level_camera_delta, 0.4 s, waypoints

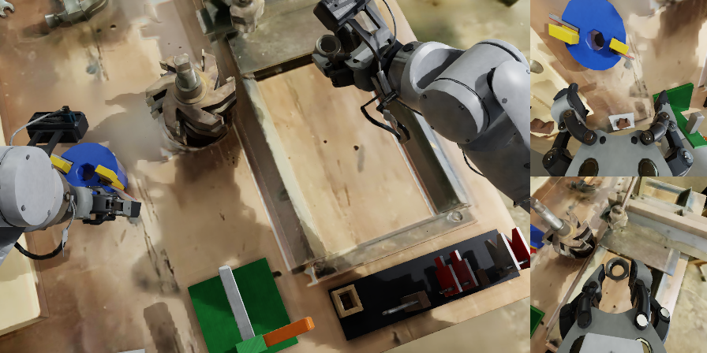R 92 629 406, -57 58 59, 72 0 70, 43. L -246 692 182, 6 98 17, 100 -6 0, 119. Camera 798, 0 95 32, 100 0 0

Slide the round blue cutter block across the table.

R500500500500500500457 L475503549497446503501
